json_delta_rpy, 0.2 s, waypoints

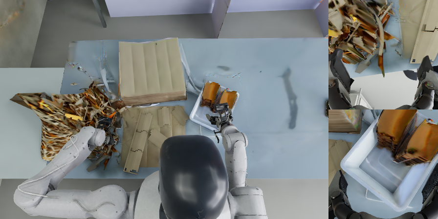R 457 -237 212, 80 15 -59, 19 -98 1, 121. L 306 389 153, 12 -2 -99, -20 -98 -1, 104. Camera 72 52 1338, 34 1 -94, 0 -100 -1

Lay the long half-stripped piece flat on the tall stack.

{"left": {"position": {"x": -36.2, "y": -47.7, "z": -35.6}, "rotation": {"roll": 0.2, "pitch": 1.4, "yaw": -1.0}, "grip": 0.81}}
